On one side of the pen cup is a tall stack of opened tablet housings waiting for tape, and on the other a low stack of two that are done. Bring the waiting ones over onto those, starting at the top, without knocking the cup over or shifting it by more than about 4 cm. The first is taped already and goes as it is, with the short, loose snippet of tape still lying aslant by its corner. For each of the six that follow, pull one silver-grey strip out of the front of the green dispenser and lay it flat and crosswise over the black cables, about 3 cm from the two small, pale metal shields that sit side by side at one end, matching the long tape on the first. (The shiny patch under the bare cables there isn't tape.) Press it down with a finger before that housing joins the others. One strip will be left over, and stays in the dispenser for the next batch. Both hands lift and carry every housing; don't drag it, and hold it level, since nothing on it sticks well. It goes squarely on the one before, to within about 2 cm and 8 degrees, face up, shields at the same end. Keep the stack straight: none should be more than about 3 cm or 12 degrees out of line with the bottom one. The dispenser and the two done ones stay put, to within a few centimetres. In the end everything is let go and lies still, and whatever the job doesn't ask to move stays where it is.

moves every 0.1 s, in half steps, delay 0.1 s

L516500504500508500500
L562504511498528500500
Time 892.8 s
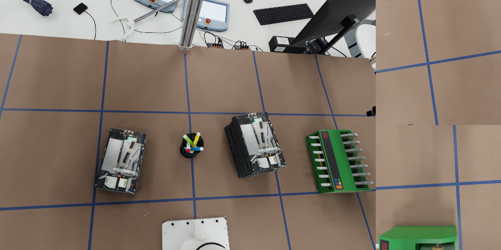C567 R734691348493599509600507503087 L358677321497599513599505487088

L630508519498556500500
L714512522496590498500
L790516513496622496500
L746512507498604496500
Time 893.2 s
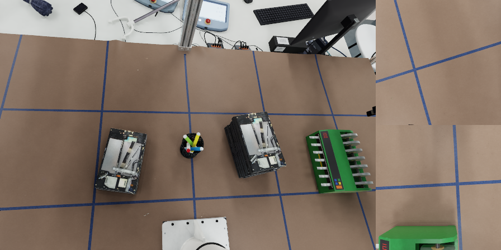C567 R734691348493599509600507503087 L371678323500599513594504467088

L788514483498622492500
L714508478500590494500
L761508453500610490500
L696504458500582492500
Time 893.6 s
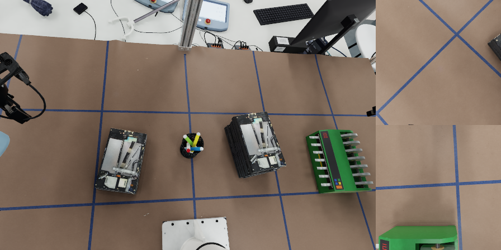C567 R734691348493599509600507503087 L406680322508599509566502425088

L741502431500602486500
L765496405502614482500
L717496416502594484500
L719490400502596482500
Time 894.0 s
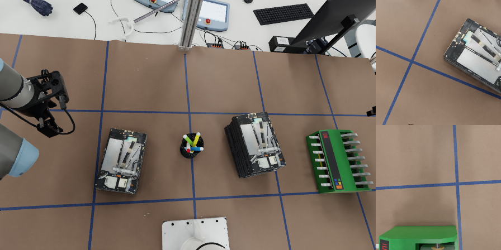C567 R734691348493599509600507503087 L431681316515599505535500406088

L693486400502588480500
L659486414502572484500
L611488435502552488500
L568492459502532492500
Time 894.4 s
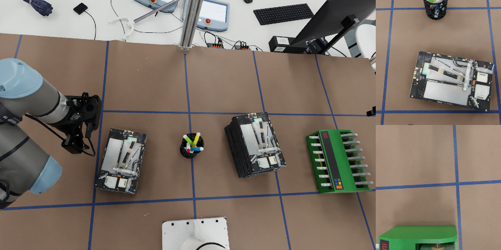C567 R734691348493599509600507503087 L455680305523597499498499400088

L536494476500516496500
L518496488500508498500
L510496494
L506498496
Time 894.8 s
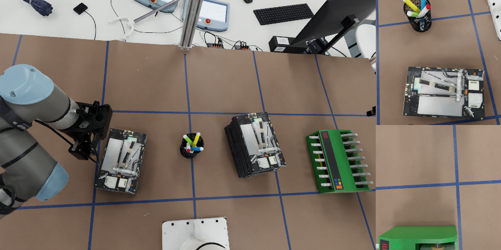C567 R734691348493599509600507503087 L461679301525597497489500401088

L504498498
hold
hold
hold
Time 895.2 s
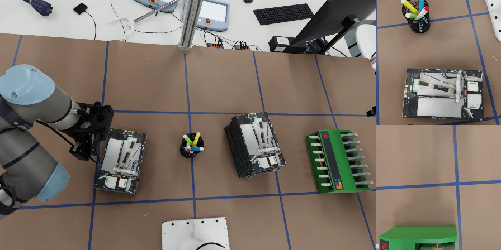C567 R734691348493599509600507503087 L461679301525597497488500401088

hold
L506506506
L526522522500496500500
L559544547500492502500
L603570571500488504500
L655592592500484506500
L709608604500480506500
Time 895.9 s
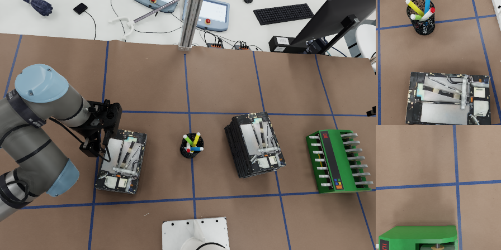C567 R734691348493599509600507503087 L468683305525597497491500400088

L677586582500484504500
L719588578500482504500
L761586567502480502500
L715568550502484502500
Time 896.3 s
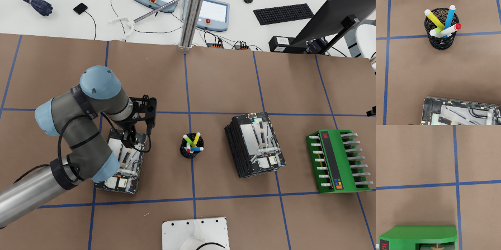C567 R734691348493599509600507503087 L491694316523597499498499400088

L762564541502480502500
L696544524502484500500
L742540513500482500500
L782530497500478498500
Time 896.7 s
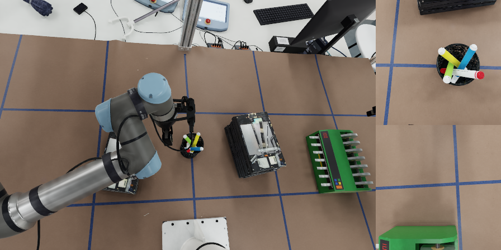C567 R734691348493599509600507503087 L523703322522597502506500400088

L732522495500482498500
L758510479502480496500
L760498467502480496500
L704496470502484496500
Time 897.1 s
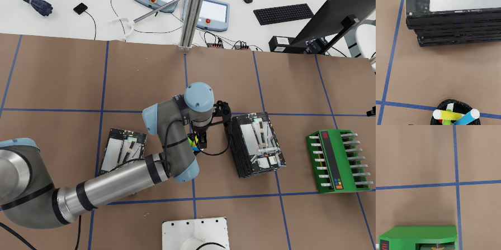C567 R734691348493599509600507503087 L553705321523597504515500401088

L702488462500486496500
L676484462500486496500
L644484466500490496500
L600488475500492498500
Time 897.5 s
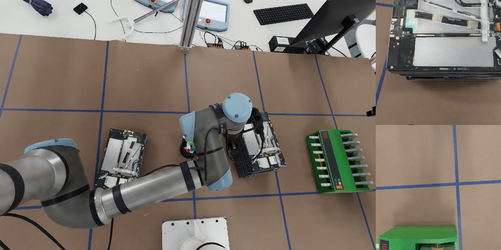C567 R734691348493599509600507503087 L575704317524597505520500402088

L560492485
L532496492
L516498496
L508500500
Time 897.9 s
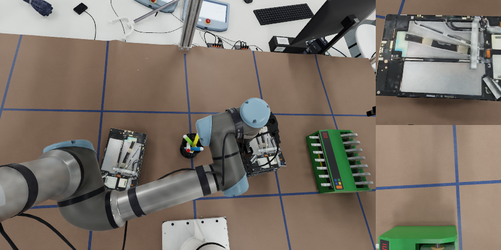C567 R734691348493599509600507503087 L584703314525597506522500403088

L502502500
hold
hold
hold
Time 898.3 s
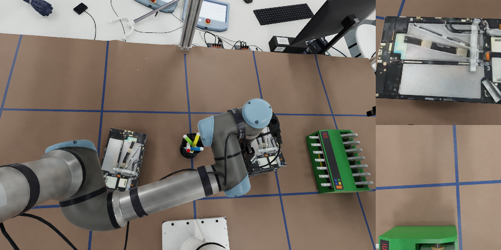C567 R734691348493599509600507503087 L585703314525597506523500403088

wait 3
R490500502500494500500
R462504506500480498500
R420508511502458498500
R366512517504430498500
R314518516504404498500
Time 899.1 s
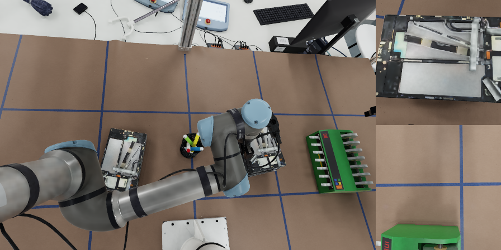C567 R730692348492599508599507510087 L585703314525597506523500403088

R266522507506380498500
R226528491508360500500
R278522488506388502500
R260522469508380504500
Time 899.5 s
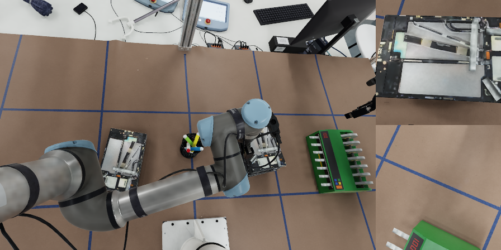C567 R705694349490599506585505553087 L585703314525597506523500403088

R247522449508374508500
R298518454506400508500
R279516436508390510500
R273514418510386514500
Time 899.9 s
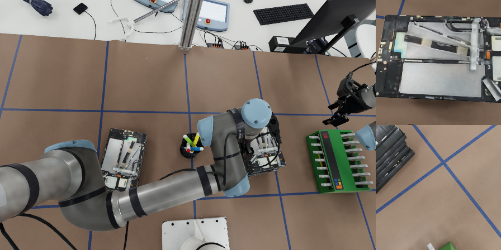C567 R674698344485599502545505589087 L585703314525597506523500403088

R265512403510382516500
R275508396510386518500
R307504400510402518500
R355502420508426514500
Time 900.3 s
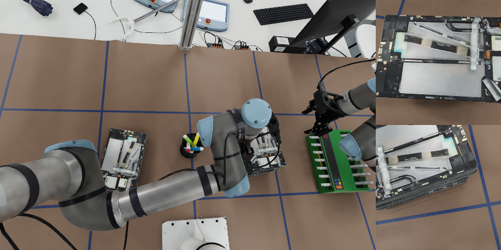C567 R650699334479598498504503600087 L585703314525597506523500403088

R405500445506450510500
R444498467504472506500
R470498484502484504500
R484498492500492502500
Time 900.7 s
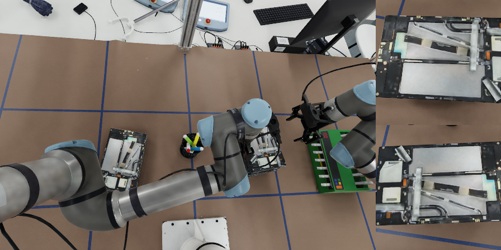C567 R637699327475597495480500598087 L585703314525597506523500403088

R490498496
R494498498
hold
hold
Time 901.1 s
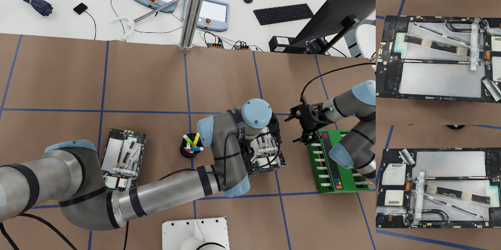C567 R635699326475597494477500597087 L585703314525597506523500403088

hold
hold
hold
R502512500500502500460 L504512500
R504524498500502500460 L506522498
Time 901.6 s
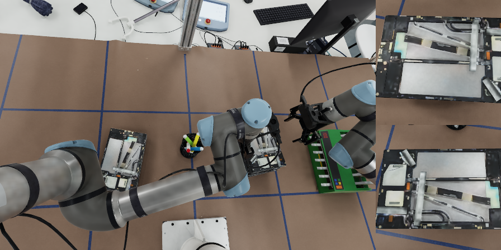C567 R635699326475597494477500597087 L585703314525597506523500403088

R504536498500502500460 L510532498
R508546496 L512540496
R508544496500500500460 L512538494
R506546496500500500460 L510540496
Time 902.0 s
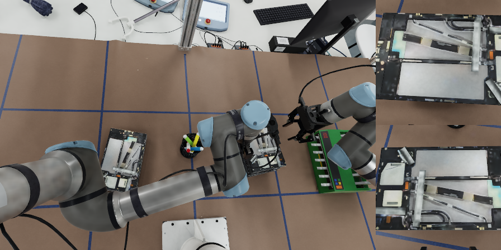C567 R635702326475597494477500597051 L586706315525597506523500403088

R506544498500500500460 L508538496
R504544498500500500460 L506538496
R504542498500500498466 L506538496
R504540498500500498481 L504536496
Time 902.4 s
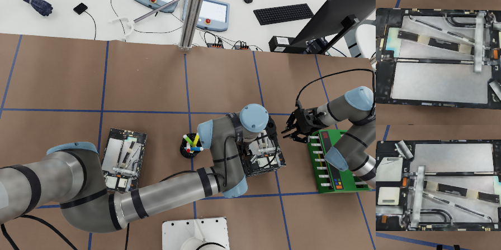C567 R635707325474596494477500597013 L587710315525597506523500403088

R504538498500500498492 L504534496
R504530500500500500493 L502528496
R502526498 L502526496
R500524498 L504524498
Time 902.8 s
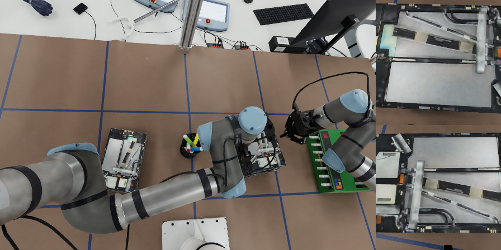C567 R635712325475597494477500597000 L587714314525597506523500403088

R498522498 L506522498
R494520498 L508520500
R492518498 L512516500
R490514498 L514512500
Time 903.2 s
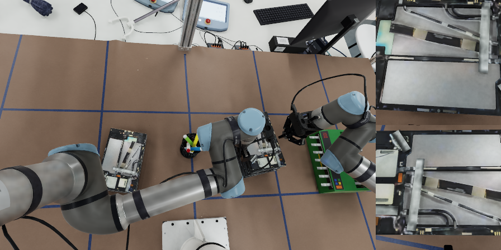C567 R635714325474596494477500597000 L588717315525597506523500403088

R492510498 L512508498
R492508498 L512506498
R492508498 L512504498
R492506500 L510502498
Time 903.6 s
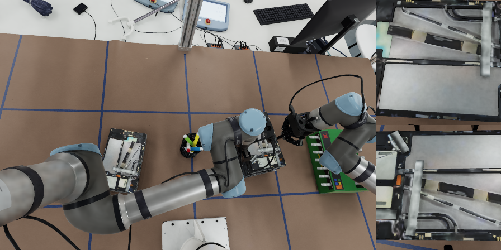C567 R633715324474596494477500597000 L589718315525597506523500403088

R494504500 L510500498
R494502500 L510500498
R494500500 L508498498
R494500500 L508498498
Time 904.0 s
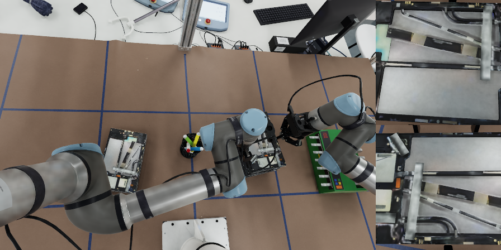C567 R632715324474596494477500597000 L590718315525597506523500403088

R496500498 L508498498
R494498498 L508498498
R494498498 L508496498
R494496498 L508496498
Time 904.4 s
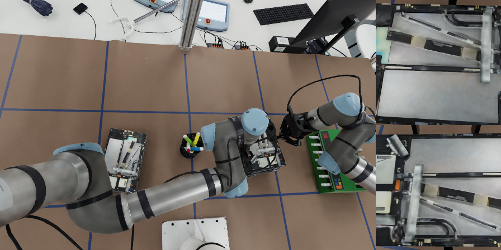C567 R632715324475597494477500597000 L591717315525597506523500403088

R494496498 L506496498
R494496498 L506496498
R494494498 L506494498
R492492498 L506492498
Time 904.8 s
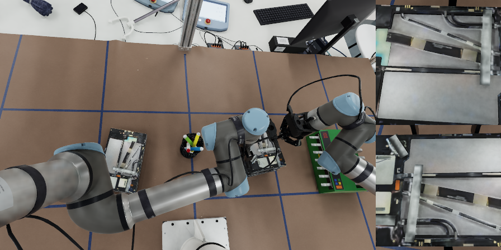C567 R632715324475597494478500597000 L591717315524597506523500403088

R492490498 L508490498
R492490498 L508488500
R492490498 L508488500
R492492498 L508488500
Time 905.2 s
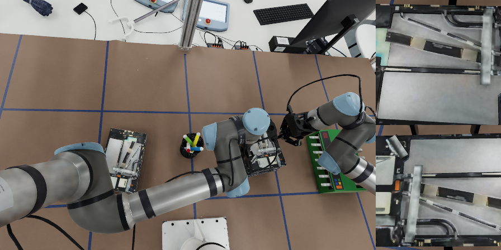C567 R632714324475597494478500597000 L591717315524597506523500403088

R492494498 L508490500
R492494498 L508490500
R492494498 L508490500
R492494498 L508490500
R492494498 L506490500
R492496498 L506490500
R492494500 L506488500
R492490502 L506486498
R492486500 L508482498
R492482500 L508478498
R486474500 L502470498
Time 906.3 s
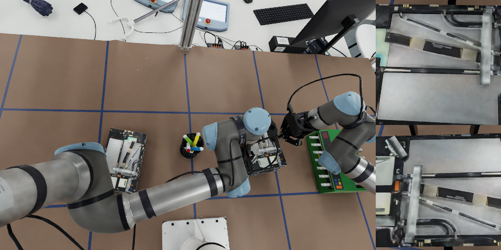C567 R632713324475597494478500597000 L591717315524597506523500403088

R480466498500500502500 L494462498
R466454496 L478450496500504496500
R452446491500502502500 L464442494500506496500
R432434487500504502500 L444432493500506496500
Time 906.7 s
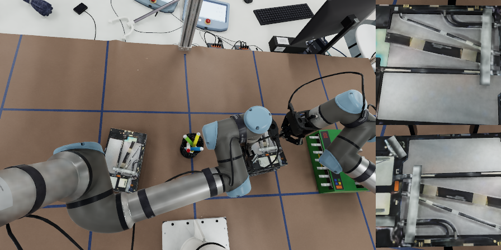C567 R630710324476597494478501598000 L590713315524597506523500403088

R416426483500506502500 L428424491500508498500
R400420479500506502500 L410416489500508498500
R388414477500508502500 L398412487500510498500
R388416477502506502500 L398414487500510498500
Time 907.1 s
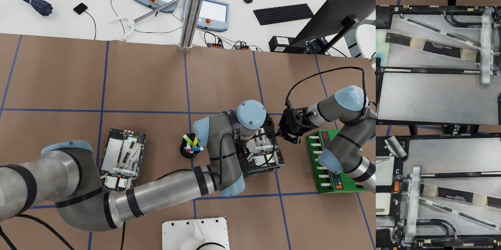C567 R622702323475597494481501598000 L581705314524597505520500402088

R390420477502506502500 L402418487500508498500
R406434479 L418430487500508498500
R420444481500504502500 L432442489500506498500
R444462485 L456458492
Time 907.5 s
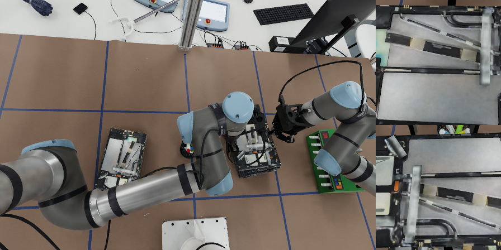C567 R610693320475597496484500599000 L569696313524597504517500401088

R462474490 L474470494
R476484494 L488480496
R484490496 L496488496
R488494496 L500490498
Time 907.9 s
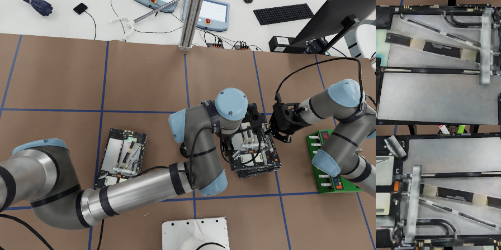C567 R605690319475597496485500599000 L564693313524597504516500401088

R490496496 L504492498
R492496496 L504494498
R492496496 L504494498
R482496496 L496494496
R474498494 L488496496
R468498492 L480496496500502498500
R464500492500500502500 L478496496
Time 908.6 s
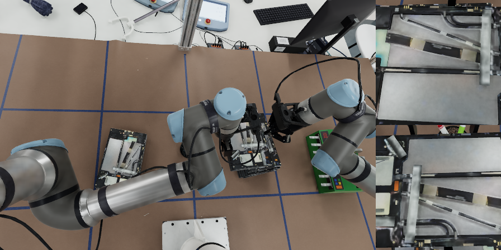C567 R604690319475597496485500599000 L563693313525597504516500401088

R464500492 L478496496
R466502492 L478496496500504498500
R468500492500502502500 L480496496
R470500492 L482496496
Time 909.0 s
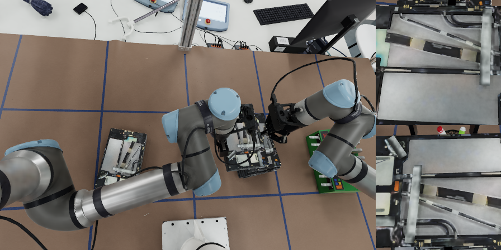C567 R601690318475597496486500599000 L560693312525597503515500401088

R472500494 L484496496
R474500494 L488494496
R476500494 L490494496
R478500494 L492494496
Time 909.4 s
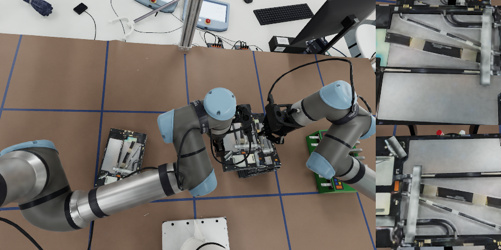C567 R598690318475597497487500599000 L557693312524597503515500401088

R478500494 L492494496
R480500494 L494494498502502498500
R480500496 L494494498
R482500496 L496494498
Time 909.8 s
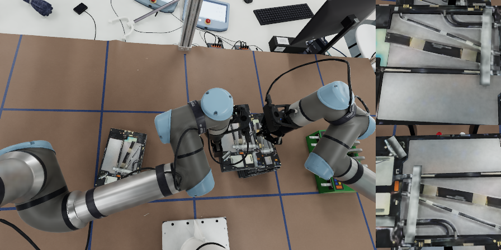C567 R597690318475597497487500599000 L555694312524597503514500401088

R482500496 L496494498
R484500496 L498494498
R484500496 L498494498
R484500496500500502500 L498492498500504498500
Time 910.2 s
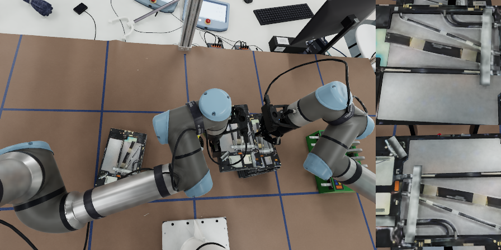C567 R596690317475597497487500599000 L554694312524597504514500401088

R484500496 L498492498
R484500496 L498492498
R484500496 L498492496
R484498496 L498494496
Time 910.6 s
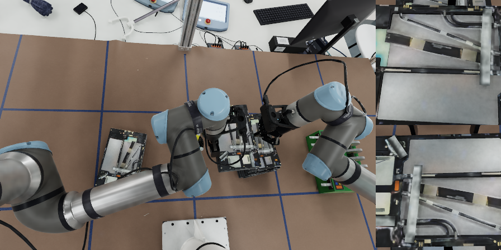C567 R595691317475597497487500599000 L553694312524597503513500401088

R484498496 L498494496
R486498496 L500494496
R488498496 L502494496
R490498498 L504494496
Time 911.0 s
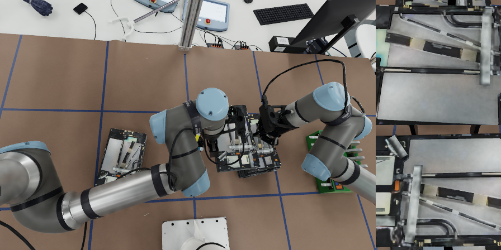C567 R594691317475597497487500599000 L552694312524597503513500401088

R490498498 L506494498
R492498498 L506494498
R492498498 L506492498
R492498498 L506492498
R492498498 L506492498
R480500496500502500500 L494494496
R468502492 L482496496
R458502490 L472498494500504496500
R450504487 L464498494
R448504487500502502500 L462498494500506496500
